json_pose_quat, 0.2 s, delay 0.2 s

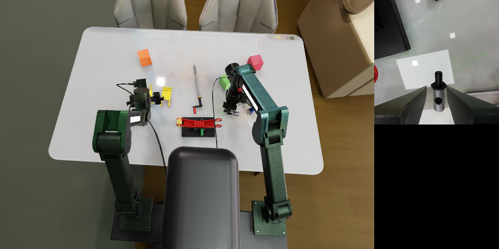R 463 -125 59, -13 7 -99, 96 -25 -14, 28. L 515 272 58, 75 13 -65, -16 99 1, 65. Camera 46 49 949, 34 2 -94, 3 -100 -1
{"right": {"position": [0.463, -0.125, 0.059], "rotation": [0.066, -0.789, -0.610, 0.029], "gripper": 0.028}, "left": {"position": [0.515, 0.272, 0.058], "rotation": [0.415, -0.073, 0.906, 0.038], "gripper": 0.065}}

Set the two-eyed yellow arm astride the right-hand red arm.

{"right": {"position": [0.463, -0.125, 0.044], "rotation": [0.065, -0.789, -0.610, 0.031], "gripper": 0.029}, "left": {"position": [0.520, 0.272, 0.043], "rotation": [0.414, -0.076, 0.906, 0.037]}}
